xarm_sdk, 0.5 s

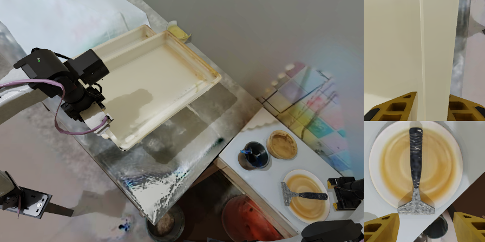R 274 -682 189, 6 -24 -97, -97 -24 0, 52. L 275 204 258, 15 -20 -97, -83 51 -24, 17. Camera 0 1 884, 48 -8 -87, 23 -95 22
right.set_servo_cartesian([274.4, -681.6, 189.4, -179.9, -14.3, -76.4])
right.set_gripper_position(468)
left.set_servo_cartesian([275.2, 203.8, 257.9, -166.3, -5.2, -122.7])
left.set_gripper_position(151)

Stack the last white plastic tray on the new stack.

right.set_servo_cartesian([274.2, -681.8, 189.3, -179.9, -14.3, -76.4])
left.set_servo_cartesian([379.3, 278.5, 297.6, -155.0, -2.9, -125.4])
left.set_gripper_position(0)
